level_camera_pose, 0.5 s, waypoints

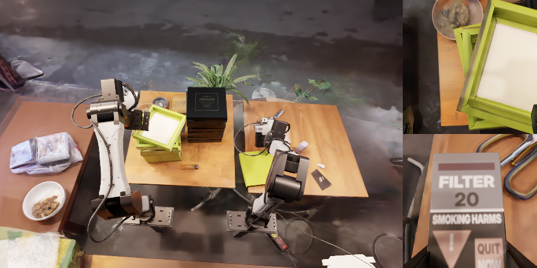R 319 941 536, -3 78 62, 100 0 4, 49. L -232 683 450, 1 88 47, 100 2 -7, 98. Camera 1000, 2 86 50, 100 -3 0
R580735384497578562600500504049 L442671362501588547600502493098

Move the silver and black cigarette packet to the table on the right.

R581744385496578562600501506045
